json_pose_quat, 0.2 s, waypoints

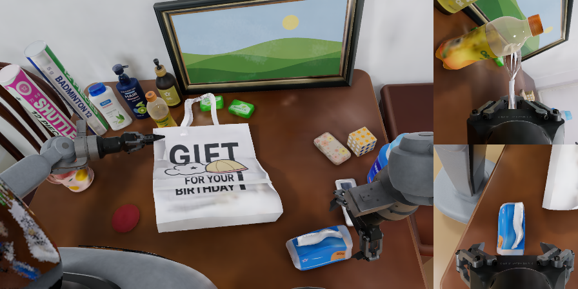R 249 -296 151, -1 29 -96, 92 37 10, 101. L 525 200 127, 40 -86 -32, -14 -40 90, 12. Camera 3 -198 870, 54 24 -81, 13 -97 -20
{"right": {"position": [0.249, -0.296, 0.151], "rotation": [0.087, -0.547, -0.824, -0.119], "gripper": 0.101}, "left": {"position": [0.525, 0.200, 0.127], "rotation": [0.545, 0.809, 0.055, 0.213], "gripper": 0.012}}

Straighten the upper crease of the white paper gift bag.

{"right": {"position": [0.249, -0.295, 0.151], "rotation": [0.089, -0.547, -0.823, -0.121], "gripper": 0.102}, "left": {"position": [0.526, 0.194, 0.139], "rotation": [0.550, 0.807, 0.046, 0.212], "gripper": 0.000}}
